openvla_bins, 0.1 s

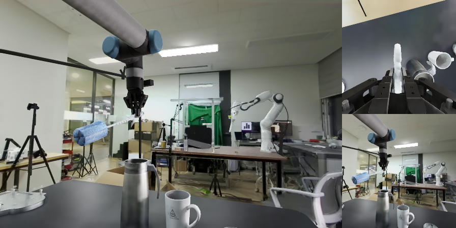R -156 -2 737, 3 100 -3, 85 -4 -52, 12. Camera 350, 1 -100 8

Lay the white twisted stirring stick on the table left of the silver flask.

118 148 134 122 124 132 0
